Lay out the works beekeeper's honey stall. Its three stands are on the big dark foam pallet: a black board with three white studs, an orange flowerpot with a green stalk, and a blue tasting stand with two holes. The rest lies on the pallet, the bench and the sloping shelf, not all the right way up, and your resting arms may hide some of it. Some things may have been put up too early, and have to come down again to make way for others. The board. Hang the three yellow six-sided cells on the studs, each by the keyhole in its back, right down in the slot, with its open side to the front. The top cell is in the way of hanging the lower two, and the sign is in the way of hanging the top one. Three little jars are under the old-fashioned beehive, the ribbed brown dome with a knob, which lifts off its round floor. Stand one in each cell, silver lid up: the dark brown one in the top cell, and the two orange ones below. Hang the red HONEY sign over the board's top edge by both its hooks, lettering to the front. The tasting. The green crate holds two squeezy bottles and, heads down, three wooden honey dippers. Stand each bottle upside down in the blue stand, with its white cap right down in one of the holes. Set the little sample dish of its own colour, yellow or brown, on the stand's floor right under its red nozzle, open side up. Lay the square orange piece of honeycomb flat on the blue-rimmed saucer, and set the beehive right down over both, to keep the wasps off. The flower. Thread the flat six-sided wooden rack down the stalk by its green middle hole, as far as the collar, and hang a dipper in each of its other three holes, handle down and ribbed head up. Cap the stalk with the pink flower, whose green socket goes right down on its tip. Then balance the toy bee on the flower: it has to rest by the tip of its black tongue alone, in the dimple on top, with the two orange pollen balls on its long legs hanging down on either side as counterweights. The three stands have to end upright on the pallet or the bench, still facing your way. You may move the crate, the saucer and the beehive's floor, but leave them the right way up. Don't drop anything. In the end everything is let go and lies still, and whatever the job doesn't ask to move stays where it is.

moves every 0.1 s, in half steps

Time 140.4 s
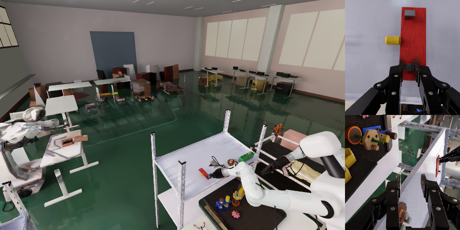C525 R692766529414546478459412476029e807691513 L576766524457571555578499562016e615692413

R489484503504500505500
R490484508504500505500
R490484508504500505500
R490484508504500505500
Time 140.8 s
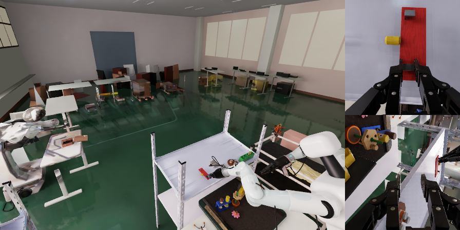C525 R692765529414546479459412475029e807691513 L576766524457571555578499562016e615692413

R492488505
R495492504
R496496502
hold
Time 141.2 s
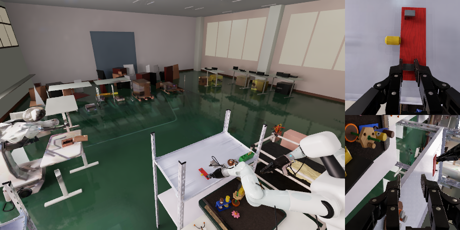C525 R691764530413545479460412474029e807691513 L576766524457571555578499562016e615692413

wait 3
L520492503507496488490
L538484503512492477490
L563472504518486459490
L581464506522480445490
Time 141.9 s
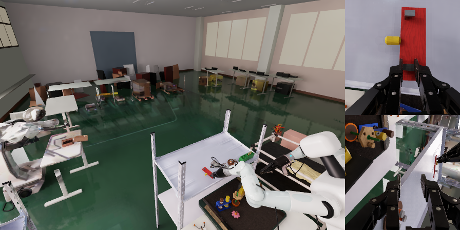C525 R691764530413545479461412474029e807691513 L586762525469574560571475566016e614691410

L594458509521476435490
L600462506517474431490
L604466503512474427490
L608474501509474428490
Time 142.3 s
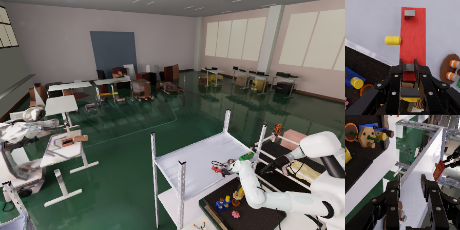C525 R691764530413545479461412474029e807691513 L608755527497575566535439571016e613690407

L607482503503474427490
L610492500497476425490
L610498505493476425490
L616504506488478424490
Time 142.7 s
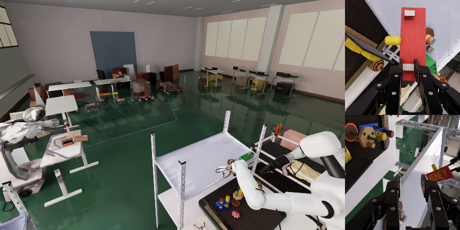C525 R691764530413545479461412474029e807691513 L631751528525570567485434574016e614693408

L617512505484480424490
L617516505479484424490
L619524506474486425490
L621528507468486426490
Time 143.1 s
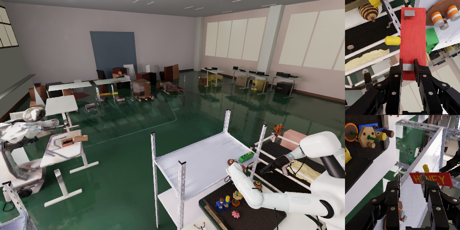C525 R691764530413545479461412474029e807691513 L653753530551559563447465577016e617700415

L617528505468490433490
L610530505468494438490
L583526502474498455490
L564520502481500470490
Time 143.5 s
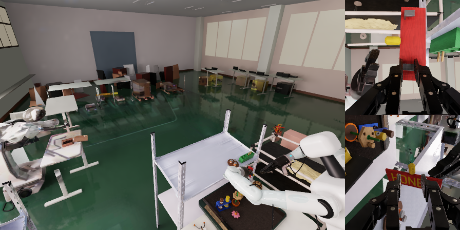C525 R691764530413545479461412474029e807691513 L670758531568548556436501577016e623706425

L537508502491500485490e518516521
L517506499496500495490
L507504497
L505504496
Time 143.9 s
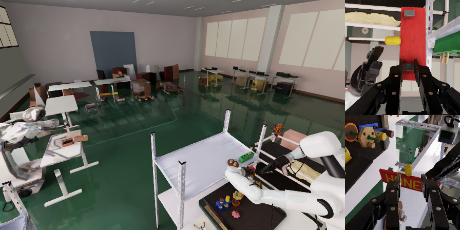C525 R691764530413545479461412474029e807691513 L673758531570546554436506577016e625707427

L502504497
L502504497
L499504497
hold
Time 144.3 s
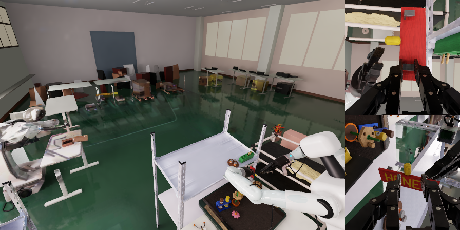C525 R691764530413545479461412474029e807691513 L674759531570546554436506577016e625708427

hold
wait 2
R489506498502500501500
R478514498503500502500
R465520495505498503500
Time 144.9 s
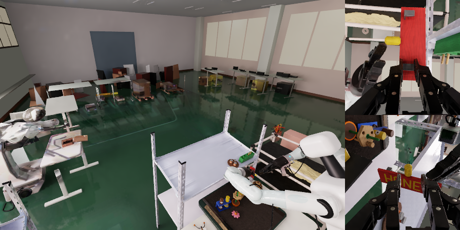C525 R688766530413544480462412472029e805692513 L674759530570546554436506577016e625708427

R458524495508498503500
R458522495
R462518493
R474512496
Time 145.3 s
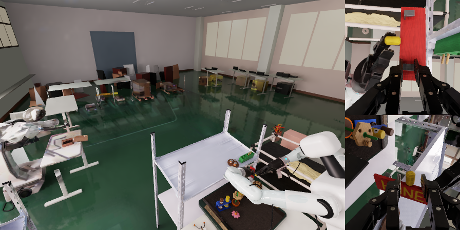C525 R681770529412544481462412469029e802695514 L674759530570546554436506577016e625708427

R484508495
R493504500500500500471
R497500501500500500471
R502500501500500500482
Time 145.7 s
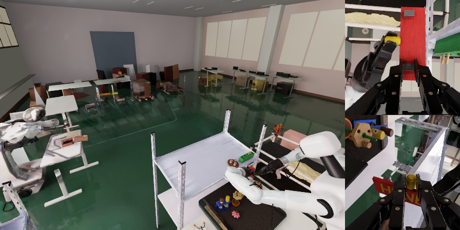C525 R678771528413544480463412469014e800696515 L674759530570546554436506577016e625708427

R502498501500500500488
R502498501500500500488
R502498501500500500488
L500500500500500500516
L500500500500500500516
L500500500500500500514
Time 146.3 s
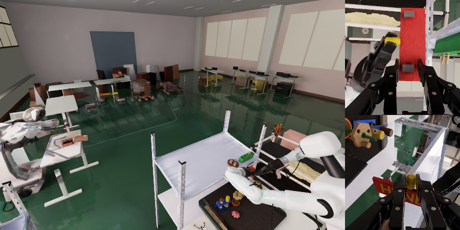C525 R679770528412544480463412469014e800696515 L674759530570546554436506577027e625708427

hold
hold
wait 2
L493494493
L484490488
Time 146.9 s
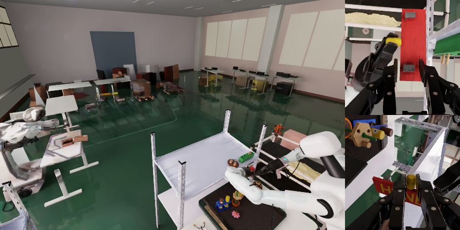C525 R679770528412544480463412469014e800696515 L673759529570546554437507577031e624707427

L472480480
L464472478
L466474479
L470478484
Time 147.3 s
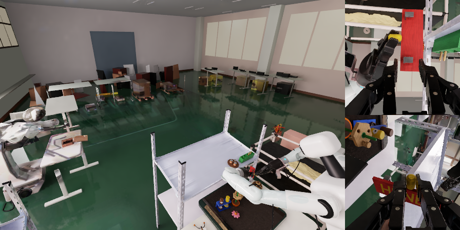C525 R679770528412544480463412469014e800696515 L667755525570546554437507577031e622705425

R499508506488510497490 L484484492
R499514513475522494490 L493490500
R499524521461534495490 L499494502
R500530526450544493490 L499494502e496486500
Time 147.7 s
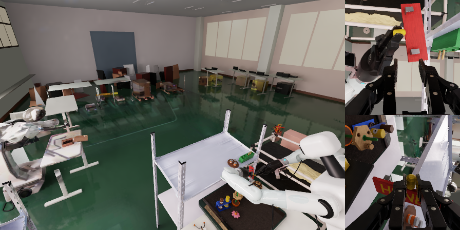C525 R679774531411544487456410497014e802696514 L666754524570546554437507577031e622703424

R503534530445550494490 L501494503e496486500
R499532532444552496490 L494498501
R501536533441552496490
R501534533441552501490
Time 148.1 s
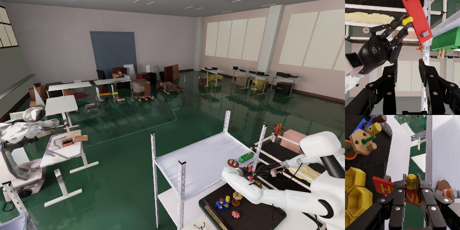C525 R678780537410544502462421549014e806699512 L666754524570546554436506577031e621702424

R502536532441552504490e517538480
R501536533442552506490
R498534537444552510490
R498538537442554513490
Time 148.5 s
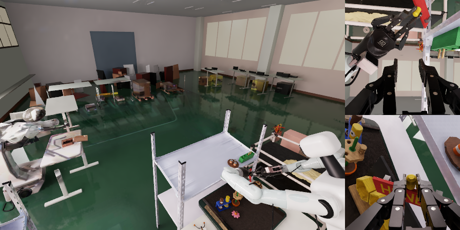C525 R678787544412543518492449586014e809708507 L666754524570546554436506577031e621702424

R498536529440552517490
R499534528441552520490
R499530525448548519490
R497526517452542520490
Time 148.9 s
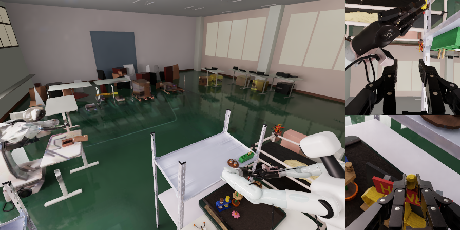C525 R678792550415542531526482595014e810720500 L666754524570546554436506577031e621702424

R497518512467530515490 Le497488501
R497512508476520511490 Le497488501
R496506502489510507490 L496504500
hold
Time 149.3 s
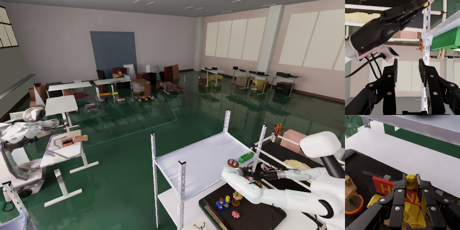C525 R677795552417541537542502591014e809728494 L665754524570546554436506577031e621701423

hold
hold
hold
hold
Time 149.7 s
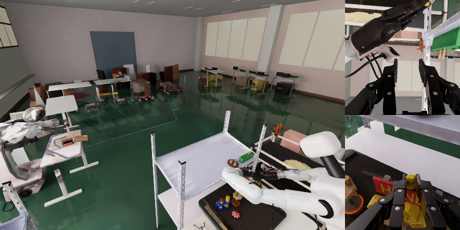C525 R677795552417540537542502591014e809729493 L666754524570546554437506577031e621701423

hold
hold
R488502504501500498490
R476504511502502497490
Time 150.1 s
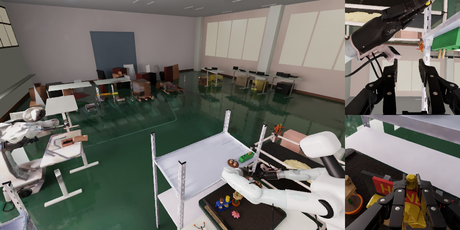C525 R676796552417541538542501591014e808729493 L666754524570546554437506577031e621701423

R475504513
R485508509
R491514511
R486510510
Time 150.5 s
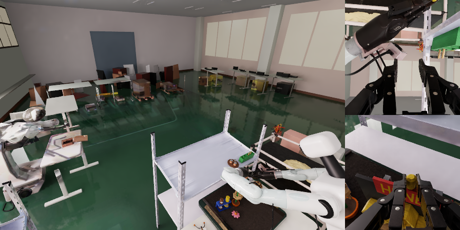C525 R673798555418542539543500590014e804731494 L666754524570546554436506577031e621701423

R489508507
R494508501
R498506499
R498504499
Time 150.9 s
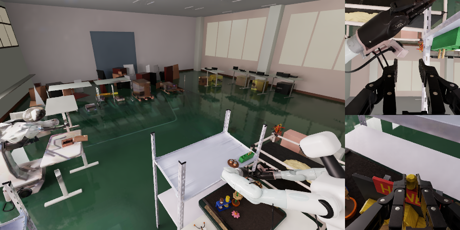C525 R672800555418542539543500591014e802731495 L666754524570546554436506577031e621701423

hold
R498502499
R498506499
R498512499
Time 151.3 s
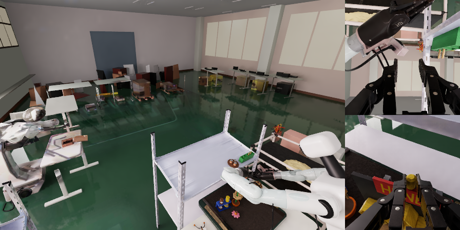C525 R673801555418542539543500590014e801731495 L666754524570546554436506577031e621701423

R498512499
R498510499
R496506500
R496506500
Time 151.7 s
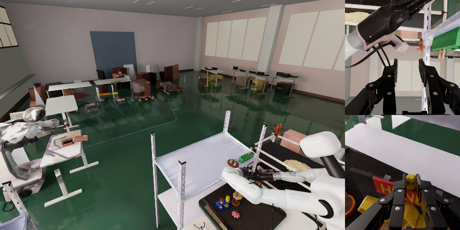C525 R672803555418542539543500590014e800732495 L666754524570546554436506577031e621701423

hold
hold
hold
hold
R499500497498500499515
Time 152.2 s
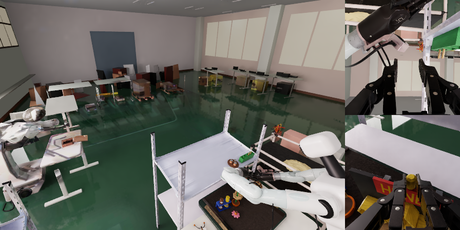C525 R672803555418541539543500591014e800732496 L666754524570546554436506577031e621701423

R501500498498500499515
R500500500500500500512
hold
hold
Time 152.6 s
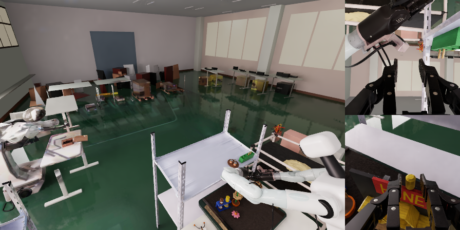C525 R672803555418542538543501590026e800731496 L666754524570546554436506577031e621701423

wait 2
R510494495
R520490491
R538482488
R550476484
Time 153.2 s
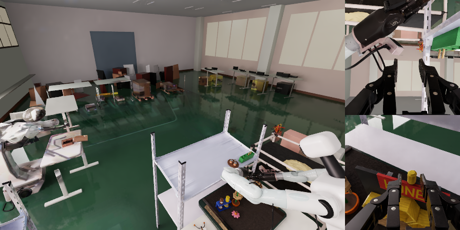C525 R677800552417541538542501591026e805731493 L666754524570546554436506577031e621701423

R557458514505506503500
R560444547509510508500
R556430573510514514500
R550426578512514515500
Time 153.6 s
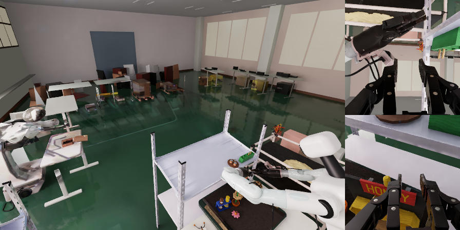C525 R687789562418534546548498587026e814728490 L666754524570546554436506577031e621701423

R549424580512516515500
R552424579512516515500
R550424578514516516500
R550424578514516516500
